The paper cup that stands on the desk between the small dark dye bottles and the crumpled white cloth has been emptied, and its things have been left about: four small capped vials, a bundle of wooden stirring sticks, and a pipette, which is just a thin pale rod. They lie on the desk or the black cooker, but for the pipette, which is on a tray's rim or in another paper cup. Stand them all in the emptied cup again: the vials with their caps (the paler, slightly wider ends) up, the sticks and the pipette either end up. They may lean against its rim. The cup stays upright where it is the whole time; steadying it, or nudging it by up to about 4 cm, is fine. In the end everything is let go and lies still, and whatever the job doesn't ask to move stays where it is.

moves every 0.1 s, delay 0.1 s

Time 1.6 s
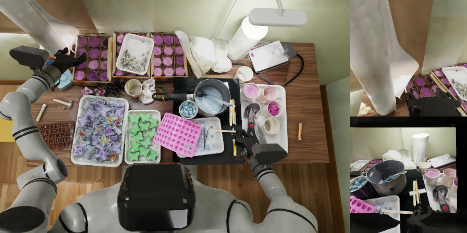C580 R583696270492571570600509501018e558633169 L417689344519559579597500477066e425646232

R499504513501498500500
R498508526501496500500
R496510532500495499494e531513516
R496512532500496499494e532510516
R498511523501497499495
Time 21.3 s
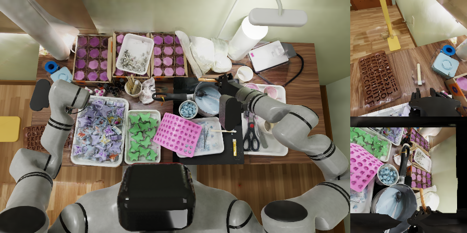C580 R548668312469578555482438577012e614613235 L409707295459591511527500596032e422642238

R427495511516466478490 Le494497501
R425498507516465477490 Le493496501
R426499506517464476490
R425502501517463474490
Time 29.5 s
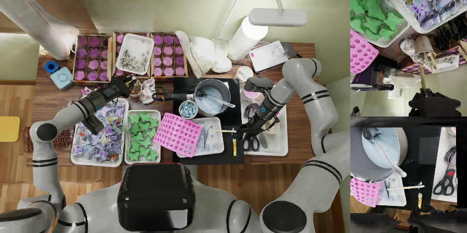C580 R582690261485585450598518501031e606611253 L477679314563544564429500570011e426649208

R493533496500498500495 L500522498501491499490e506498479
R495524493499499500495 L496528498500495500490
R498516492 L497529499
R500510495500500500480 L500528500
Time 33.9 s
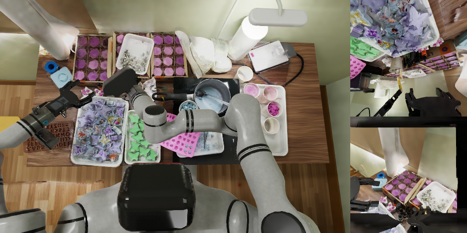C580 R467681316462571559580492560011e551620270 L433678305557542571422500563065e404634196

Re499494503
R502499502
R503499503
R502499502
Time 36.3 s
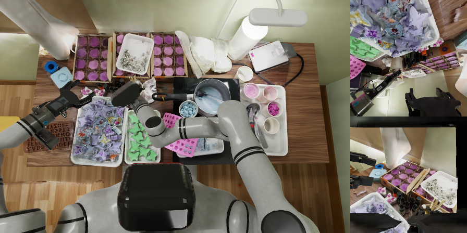C580 R467701314461570560580493559011e549624267 L433678305557542571422500563065e404634196

R502499503
R502499503
R502499503
R502499502
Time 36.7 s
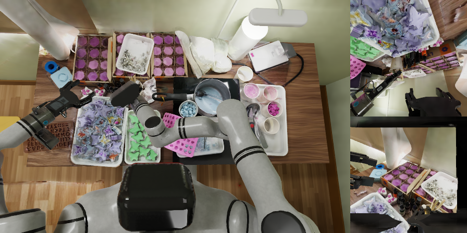C580 R466700315461570560580493560010e548623267 L433678305557542571422500563065e404634196

R502499502
R502499502
R502499502
R502500503
R501500502
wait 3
R501500501500500500514
R501500501500500500511
R501500501500500500509
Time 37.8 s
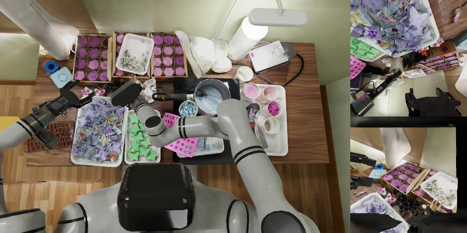C580 R467700315461569561580493559016e549623267 L433678305557542571422500563065e404634196

hold
hold
hold
R503487494
R505473489
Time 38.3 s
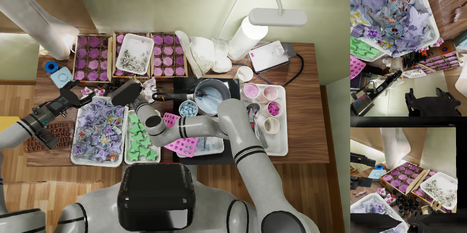C580 R467699314461570560580493560021e549622268 L433678305557542571422500563065e404634196

R516457490497499497500
R527447491494497494500e521454525
R544449491491494489507e530443524
R556457487488491484507
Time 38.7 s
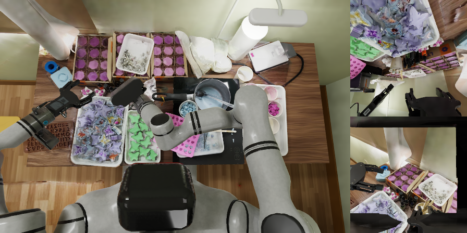C580 R474683307463576553576493564022e556610274 L433678305557542571422500563065e404634196

R564470482487489481508
R565479477488487480505
R566490472489486479500e527473498
R565494470490484479500e522483497
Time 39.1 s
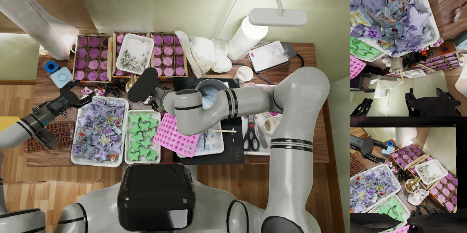C580 R499672297478593531559487580030e569590278 L433678305557542571422500563065e404634196

R566502467490483479500
R565505468491484478500
R565509469490483477500
R564510469490482477500
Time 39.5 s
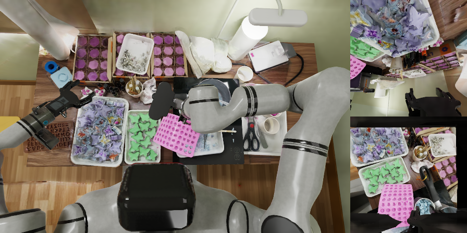C580 R526674283503599514531486594031e575585277 L433678305557542571422500563065e404634196

R563512472490483477500
R560514475489483477500e495516502
R544516483491488483500e494521501
R532519488493492487500
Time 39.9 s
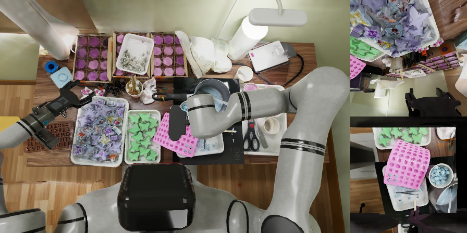C580 R551679272533594503504495600031e574587277 L433678305557542571422500563065e404634196

R515511495496496494500
R503503497
hold
hold
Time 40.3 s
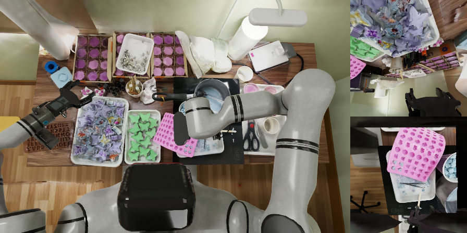C580 R557682270540592501498500600031e573592278 L433678305557542571422500563065e404634196

hold
R498514500501500499500
R496527499
R495535497499499499494
R497535498499499500495
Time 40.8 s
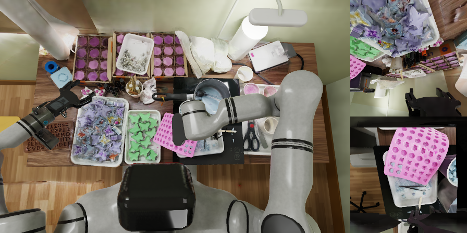C580 R556689270541591501499499600030e571596277 L433678305557542571422500563065e404634196

R500527498500499500495
R503518498e504519495
R502509500500500500474e504513496
R501503499500500500475
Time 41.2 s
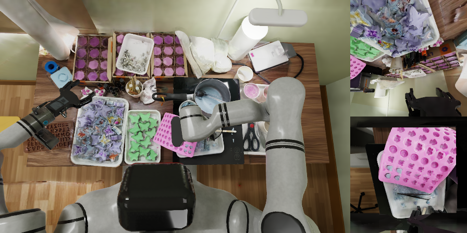C580 R557699270541591501498499600019e570603276 L433678305557542571422500563065e404634196

R499500500500499500487
R499500500500499500494
R499500500500500500494
R499500500500500500494
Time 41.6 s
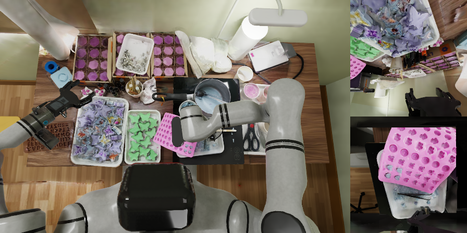C580 R557699269541591501498499600006e571604276 L433678305557542571422500563065e404634196

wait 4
R497487500
R494473500500500501494
R478462503502506508494
R464456505503512514494
R452458508504516519494
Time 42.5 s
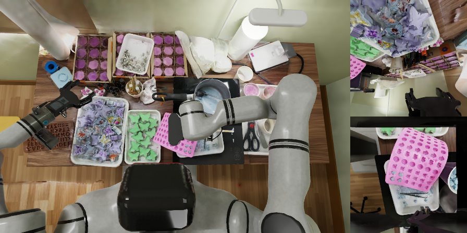C580 R549688269534594500504498600006e572598277 L433678305557542571422500563065e404634196

R447463510504519521494
R441469514505521522494e507494499
R439474517505522521494e502502500
R438482520505522521494
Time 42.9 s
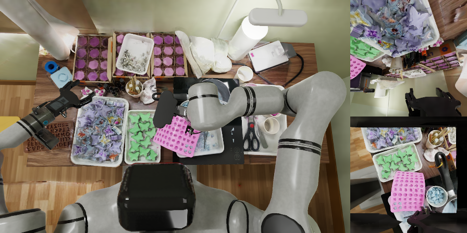C580 R526673274504600502534497594006e575592277 L433678305557542571422500563065e404634196

R436487523505521521494
R436492528507518520494
R437495531509517519495
R439499534511513518495
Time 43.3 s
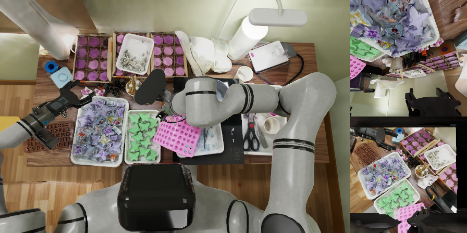C580 R500668286477596515561503579006e571596277 L433678305557542571422500563065e404634196

R441502537513510516494
R446503540517505514494
R449501540521500512494e479531493
R463503531519497509494e487530492
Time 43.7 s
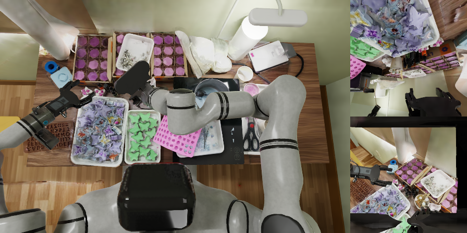C580 R477668303460583539570501571006e564603277 L433678305557542571422500563065e404634196

R475506521516496506494
R489504511508497503494
R496501502
hold
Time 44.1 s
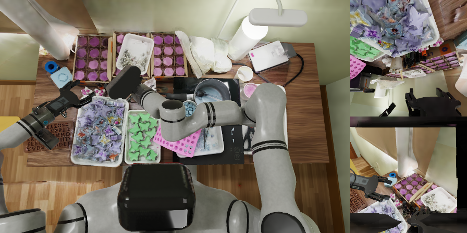C580 R469669311452572551567493573006e561611275 L433678305557542571422500563065e404634196

hold
hold
R502513501501501498494
R503525501
R503533499
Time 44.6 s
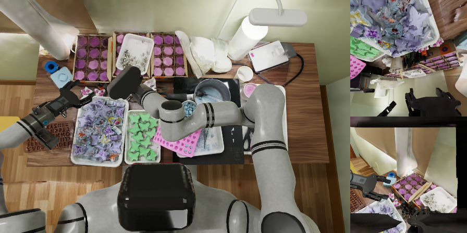C580 R469672312454572552568491573006e561613274 L433678305557542571422500563065e404634196

R503533500
R505534500
R504534499
R503526499
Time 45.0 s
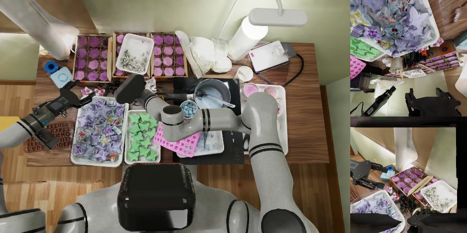C580 R471686312454572552568491573006e562620271 L433678305557542571422500563065e404634196

R501518498
R499508499
R499503499
R499500499
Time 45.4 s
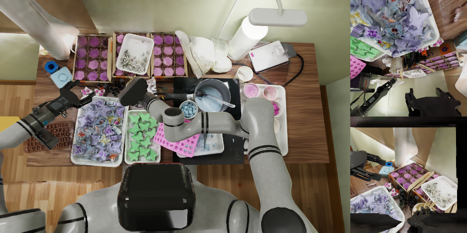C580 R472692312454572552568491573006e563623269 L433678305557542571422500563065e404634196

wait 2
R499500499500499500514
R499500499500499500510
R500500499500500500508
R500500500
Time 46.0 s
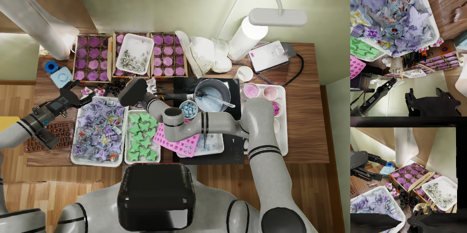C580 R472692312454572552568491573016e563623268 L433678305557542571422500563065e404634196

hold
hold
R505489495
R511477489
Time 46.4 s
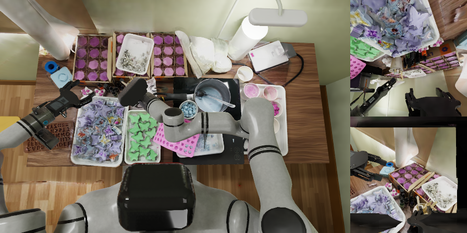C580 R472691311454572552568491573016e564622269 L433678305557542571422500563065e404634196

R528467501500500499514
R545465516501500498514
R556464524501501499532
R558466519500501500525
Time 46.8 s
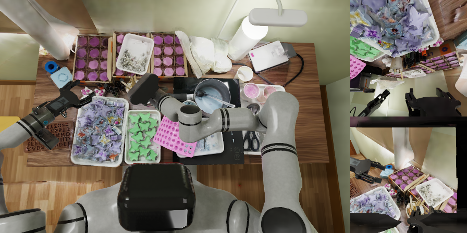C580 R483678311453572551566491574033e575615271 L433678305557542571422500563065e404634196

R548473516500502500527e545478490
R537480513500502499515e532485489
R519491505500501500509
R508497502
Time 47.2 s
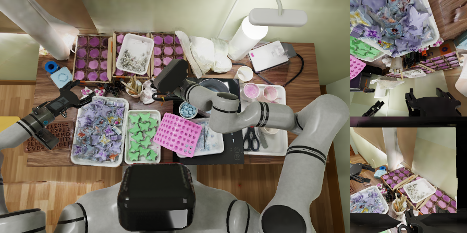C580 R500668317454572552567491573064e591606268 L433678305557542571422500563065e404634196

hold
hold
hold
hold
